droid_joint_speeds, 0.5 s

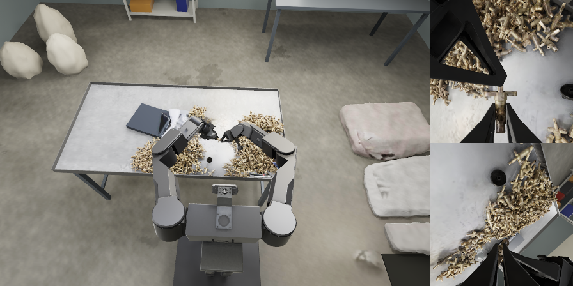R joints -77 16 103 -51 59 -22 -53, 551 10 162, -10 67 -74, -62 54 57, 5. L joints 71 -15 -73 48 -33 -60 46, 571 47 159, -4 -65 -76, -72 55 -43, 12. Camera -194 29 1373, 52 2 -86, 5 -100 1

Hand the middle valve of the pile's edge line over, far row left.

[-0.01, 0.02, 0.00, -0.01, -0.01, 0.00, -0.01, 0.79, 0.00, 0.00, 0.00, 0.00, 0.00, 0.00, 0.00, 1.00]
